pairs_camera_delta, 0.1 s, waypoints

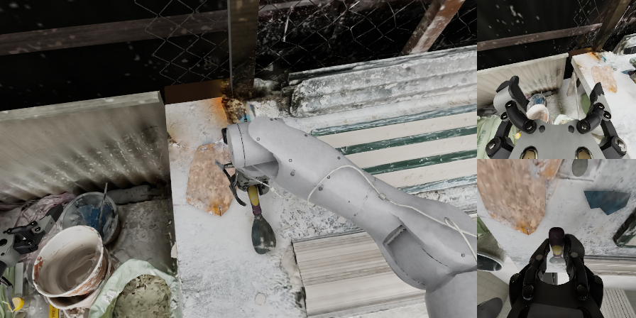R 32 66 807, -1 39 92, 97 -20 10, 27. L -380 74 590, 9 -76 64, 100 9 -3, 121. Camera 839, 0 -41 -91

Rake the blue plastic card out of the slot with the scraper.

R: position x=+0 y=+31 z=-3 rotation rx=-4.0 ry=+0.7 rz=-1.6 grip=-27
